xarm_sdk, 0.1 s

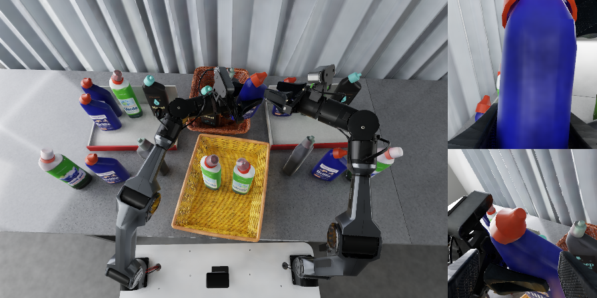R 416 -153 406, 61 77 -19, 66 -63 -41, 64. L 457 -110 334, 32 -95 -6, -95 -31 -9, 41. Camera -4 -8 926, 44 -1 -90, -2 -100 1
right.set_servo_cartesian([415.7, -153.3, 405.9, -115.3, -62.9, -15.5])
right.set_gripper_position(545)
left.set_servo_cartesian([457.0, -109.5, 333.6, -125.8, -83.8, -125.7])
left.set_gripper_position(353)

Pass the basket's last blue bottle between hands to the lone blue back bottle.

right.set_servo_cartesian([415.6, -153.3, 406.1, -115.4, -62.9, -15.4])
right.set_gripper_position(552)
left.set_servo_cartesian([459.2, -110.0, 331.1, -127.4, -83.9, -123.9])
left.set_gripper_position(0)
